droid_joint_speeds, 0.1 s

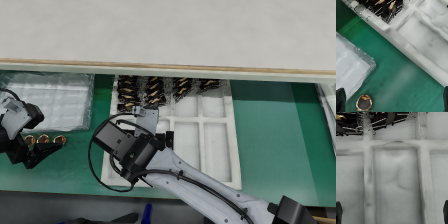R joints 60 108 86 -51 29 55, 281 85 135, 54 -3 -84, 0 -100 3, 98. L joints 47 89 80 -83 40 92, 256 345 212, 44 -46 -77, -71 -70 1, 98. Camera 112 23 708, 40 2 -92, 5 -100 0

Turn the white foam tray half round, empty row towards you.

[0.00, 0.00, -0.01, 0.01, 0.00, 0.00, 0.00, 0.00, 0.00, 0.00, 0.00, 0.00, 0.00, 0.00]
